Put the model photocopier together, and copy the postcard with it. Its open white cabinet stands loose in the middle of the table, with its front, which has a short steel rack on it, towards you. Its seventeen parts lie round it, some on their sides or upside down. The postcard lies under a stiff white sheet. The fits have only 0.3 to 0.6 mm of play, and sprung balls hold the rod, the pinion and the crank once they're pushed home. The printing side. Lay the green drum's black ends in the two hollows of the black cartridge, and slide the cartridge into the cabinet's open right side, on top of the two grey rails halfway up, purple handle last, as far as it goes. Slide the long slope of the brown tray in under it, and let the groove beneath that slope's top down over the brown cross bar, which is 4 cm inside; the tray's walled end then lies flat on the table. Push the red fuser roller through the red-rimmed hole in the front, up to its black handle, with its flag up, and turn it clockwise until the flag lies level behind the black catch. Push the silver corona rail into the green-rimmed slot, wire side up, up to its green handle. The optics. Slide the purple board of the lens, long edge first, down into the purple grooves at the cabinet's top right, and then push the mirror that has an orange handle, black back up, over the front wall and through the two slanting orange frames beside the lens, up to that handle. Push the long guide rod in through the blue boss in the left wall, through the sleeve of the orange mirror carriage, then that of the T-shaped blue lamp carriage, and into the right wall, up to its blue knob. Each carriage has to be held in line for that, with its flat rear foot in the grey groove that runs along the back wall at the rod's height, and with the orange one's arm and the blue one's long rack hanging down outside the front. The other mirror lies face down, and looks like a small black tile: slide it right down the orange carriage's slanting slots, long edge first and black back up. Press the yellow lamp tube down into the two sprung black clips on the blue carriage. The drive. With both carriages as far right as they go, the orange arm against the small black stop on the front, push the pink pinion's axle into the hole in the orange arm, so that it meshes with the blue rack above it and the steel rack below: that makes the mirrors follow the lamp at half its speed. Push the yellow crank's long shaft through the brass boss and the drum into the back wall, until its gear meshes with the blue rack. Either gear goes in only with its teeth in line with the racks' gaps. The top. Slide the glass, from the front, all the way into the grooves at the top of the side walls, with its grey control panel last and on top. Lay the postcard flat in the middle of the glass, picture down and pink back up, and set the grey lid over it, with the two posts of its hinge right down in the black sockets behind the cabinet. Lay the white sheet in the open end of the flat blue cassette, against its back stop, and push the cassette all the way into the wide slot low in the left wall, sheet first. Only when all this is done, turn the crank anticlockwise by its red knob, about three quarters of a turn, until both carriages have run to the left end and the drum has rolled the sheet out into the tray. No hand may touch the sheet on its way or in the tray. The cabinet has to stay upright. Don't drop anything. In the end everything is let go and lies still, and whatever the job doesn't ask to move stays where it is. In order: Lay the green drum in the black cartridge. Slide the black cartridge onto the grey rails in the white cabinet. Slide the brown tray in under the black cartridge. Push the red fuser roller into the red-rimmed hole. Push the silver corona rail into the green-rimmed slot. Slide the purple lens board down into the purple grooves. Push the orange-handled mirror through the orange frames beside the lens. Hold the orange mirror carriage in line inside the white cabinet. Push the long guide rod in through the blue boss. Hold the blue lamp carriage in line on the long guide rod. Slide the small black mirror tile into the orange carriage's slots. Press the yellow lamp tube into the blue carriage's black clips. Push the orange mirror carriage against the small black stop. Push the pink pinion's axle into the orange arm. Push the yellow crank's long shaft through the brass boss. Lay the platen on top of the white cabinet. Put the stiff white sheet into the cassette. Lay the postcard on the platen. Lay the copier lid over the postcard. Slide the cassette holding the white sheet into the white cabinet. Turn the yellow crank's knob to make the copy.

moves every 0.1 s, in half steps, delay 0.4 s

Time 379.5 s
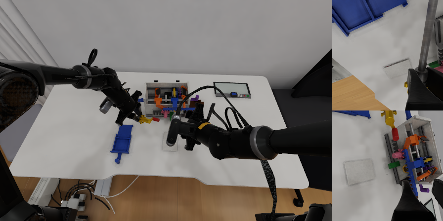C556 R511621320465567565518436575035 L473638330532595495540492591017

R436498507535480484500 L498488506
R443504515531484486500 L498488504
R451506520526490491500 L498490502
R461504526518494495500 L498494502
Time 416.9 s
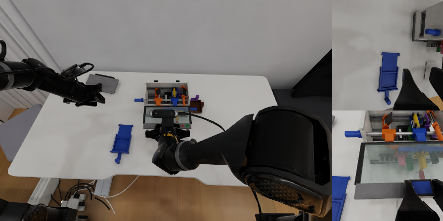C556 R500633323499565576600498502030 L437620338536590527592462505031

R502498508
R503496516
R501496516
R499498514
R497500512
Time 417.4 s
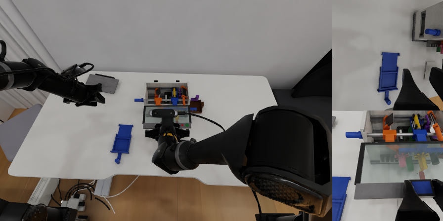C556 R500633324499564577600498503030 L437620338536590527592462505031

R494502508
R494504510
R494506510
R494508508
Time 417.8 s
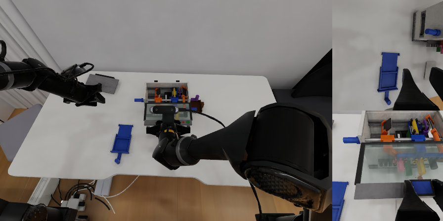C556 R501632327500563577600498502030 L437620338536590527592462505031

R494508502
R494506498
R494506496
R494506496
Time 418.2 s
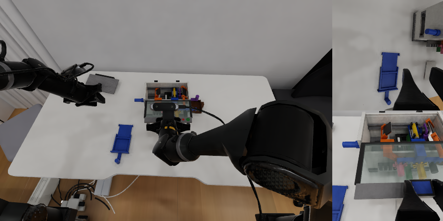C556 R501632330500563578600498502030 L437620338536590527592462505031

R494506496
R496504498
hold
hold
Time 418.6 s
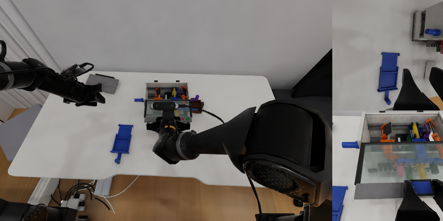C556 R500632330500564577600498502030 L437620338536590527592462505031

hold
hold
R500498504
R500498508
